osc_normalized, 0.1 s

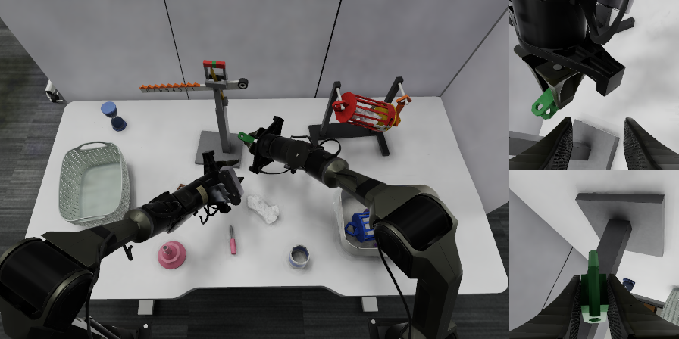R 460 17 125, 58 51 -64, -81 44 -38, 17. L 366 55 141, 66 -55 -51, -71 -24 -66, 37. Camera -1 11 857, 46 0 -89, -1 -100 0

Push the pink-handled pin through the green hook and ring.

[0.023, -0.019, 0.041, -0.020, -0.098, -0.044, 1.00, -0.019, -0.009, -0.021, -0.036, 0.094, 0.054, 0.23]
